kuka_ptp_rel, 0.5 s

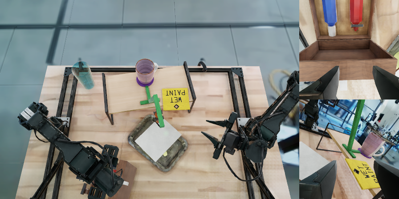R joints 51 51 26 -1 76 -5, -44 -205 250, 45 89 -9, 79 -35 50, 44. L joints -38 106 101 -76 -4 156, -216 153 208, -3 -19 -98, 98 -22 1, 39. Camera -312 4 1072, 43 1 -91, 1 -100 -1

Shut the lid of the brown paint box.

R: PTP_REL {A1 -1.26, A2 -7.24, A3 -5.36, A4 6.30, A5 -2.75, A6 -12.94}
R: GRIP(43.6)
L: PTP_REL {A1 0.59, A2 7.63, A3 10.46, A4 -3.17, A5 0.30, A6 0.16}
